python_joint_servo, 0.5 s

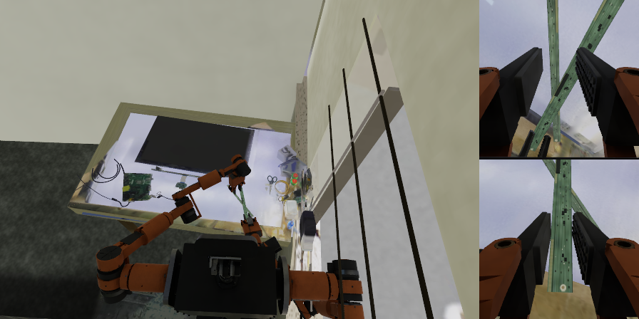R joints 97 -92 -124 -104 -15 65 21, 405 -57 20, 74 19 -65, 25 -97 0, 18. L joints -142 -114 150 -44 -34 91 -96, 540 4 64, 0 0 -100, 61 -79 0, 29. Camera -130 -39 1408, 55 2 -84, 4 -100 0
right.servo_j([1.700, -1.607, -2.163, -1.816, -0.258, 1.127, 0.373])
right.gripper.move(0.018)
left.servo_j([-2.474, -1.996, 2.620, -0.765, -0.586, 1.590, -1.668])
left.gripper.move(0.029)

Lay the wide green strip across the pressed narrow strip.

right.servo_j([1.695, -1.603, -2.162, -1.854, -0.268, 1.132, 0.367])
right.gripper.move(0.015)
left.gripper.move(0.030)
